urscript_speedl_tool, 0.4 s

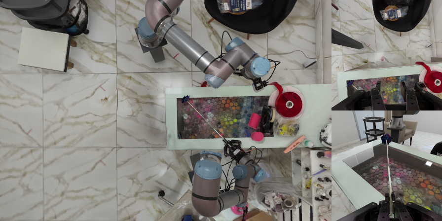R 292 1942 -207, -51 66 55, 74 1 68, 6. L 332 1579 160, 0 100 0, 100 0 -7, 43. Camera 1981, -4 100 -1, 100 4 0

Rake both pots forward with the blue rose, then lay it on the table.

speedl(in_tool([-0.009, 0.001, 0.007, 0.00, 0.00, 0.00]), a=5) # right
rq_move(255) # right
speedl(in_tool([0.000, 0.000, 0.000, 0.00, 0.00, 0.00]), a=5) # left
rq_move(128) # left
